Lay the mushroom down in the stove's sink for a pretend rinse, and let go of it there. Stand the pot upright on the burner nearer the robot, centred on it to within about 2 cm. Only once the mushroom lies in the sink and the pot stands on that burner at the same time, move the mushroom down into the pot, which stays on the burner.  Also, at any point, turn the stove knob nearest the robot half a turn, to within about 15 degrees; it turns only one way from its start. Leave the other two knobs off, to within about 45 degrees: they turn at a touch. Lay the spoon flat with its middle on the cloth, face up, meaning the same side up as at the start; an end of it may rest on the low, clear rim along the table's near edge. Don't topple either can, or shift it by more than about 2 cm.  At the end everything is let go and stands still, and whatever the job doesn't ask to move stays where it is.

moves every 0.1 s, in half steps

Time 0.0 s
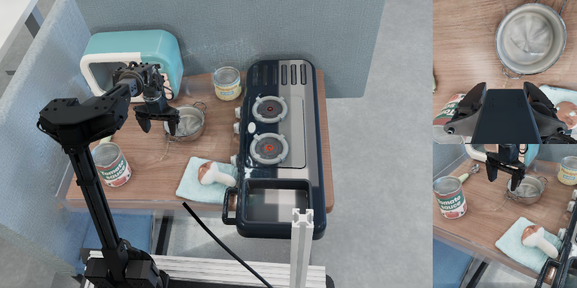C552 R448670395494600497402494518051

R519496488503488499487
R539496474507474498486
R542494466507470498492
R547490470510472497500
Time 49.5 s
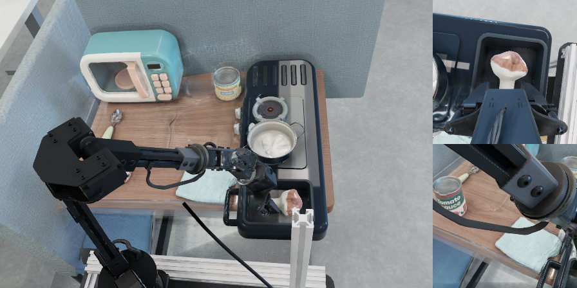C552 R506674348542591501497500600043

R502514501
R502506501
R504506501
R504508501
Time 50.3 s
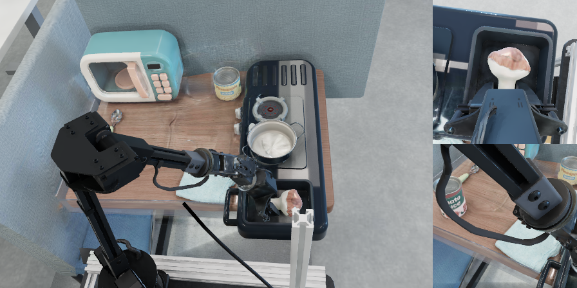C552 R506679348542591501497501600031

R504496501503500499478
R503494503503500499495
R504494501503502499495
R504496501501502498495
R504496501503502499504
R503494503
R504494501
R503494503
R503494503
R503496503
R504494501
R504494501
R503494503
R503496503
R503496503
R503494503
R504494501
R504458501
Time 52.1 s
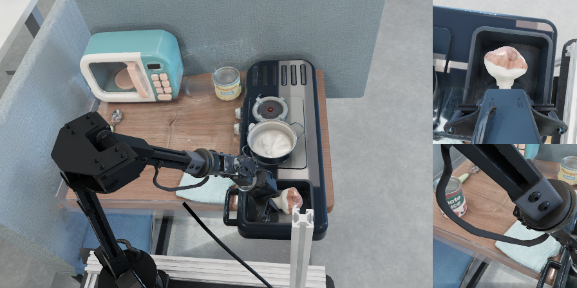C552 R506679348541591501497501600014

R503422503
R501400515504500495500
R499396527505496493500
R500404547504484499500
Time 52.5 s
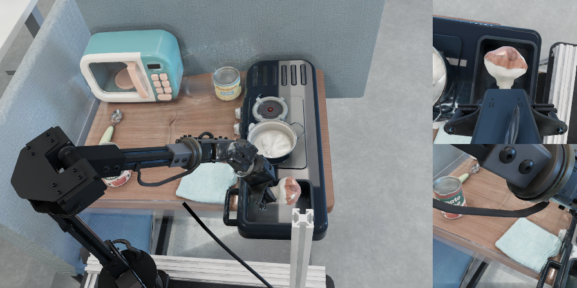C552 R505665348539592499496503600014

R498416559502476507500
R496436569500472511500
R496452577502470511500
R494470557502478505500
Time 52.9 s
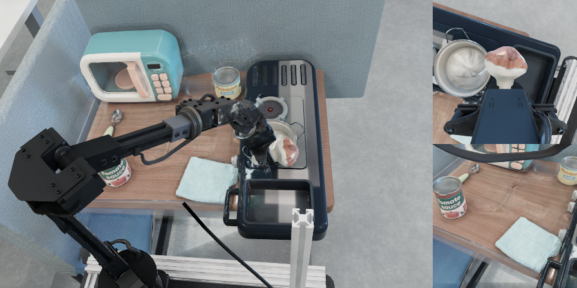C552 R505654360533594506478501598014

R493492549499480508500
R493498549498478512500
R494498551498480510500
R493500542499482508500
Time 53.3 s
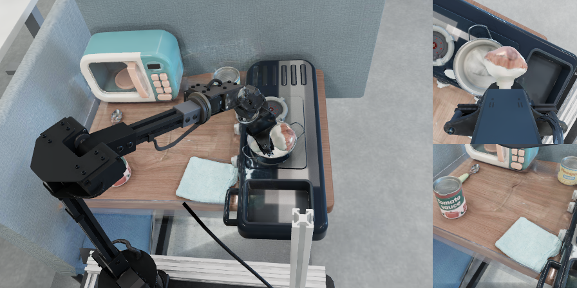C552 R505654368526596508466502594014

R491498537500486506500
R493498531500488506500
R492496527501490504500
R494498523501492504500
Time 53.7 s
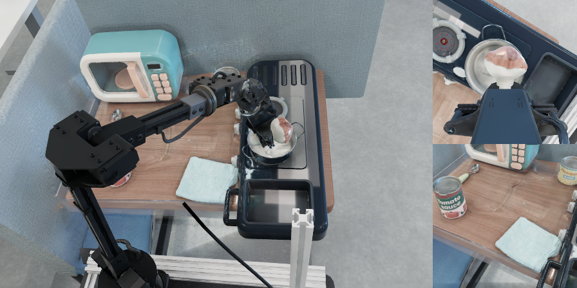C552 R505655372522597508460501591014

R494496521501490504500
R494496523501490504500
R493494521501492503500
R492494516501494503500
